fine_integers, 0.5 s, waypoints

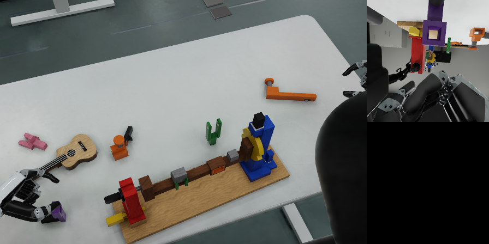R 442 -318 204, 43 90 -7, 89 -41 20, 40, tips -46 119 180, -50 180 197, -52 124 145, -72 130 134, -91 136 124. L 384 333 128, -3 -99 -15, 100 -2 -7, 46, tips 51 105 186, 54 186 196, 55 125 144, 76 130 135, 96 133 126. Camera -14 172 858, 56 -15 -82, -26 -97 0
44206,-31757,20384,-15261,-11972,-16163,4010,-4648,11918,17979,-5035,17990,19655,-5242,12447,14487,-7159,13009,13381,-9094,13612,12369,38388,33300,12807,13052,13579,-12081,4637,5113,10518,18551,5413,18574,19600,5505,12496,14404,7589,12968,13532,9622,13327,12638

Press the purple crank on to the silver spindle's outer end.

44210,-31761,20384,-15267,-11963,-16161,4334,-4644,11973,17963,-5037,17977,19655,-5242,12447,14487,-7156,13008,13376,-9094,13612,12369,38518,36028,10305,15827,14968,-10311,5172,5114,10539,18551,5419,18525,19605,5504,12496,14402,7589,12968,13532,9622,13327,12638
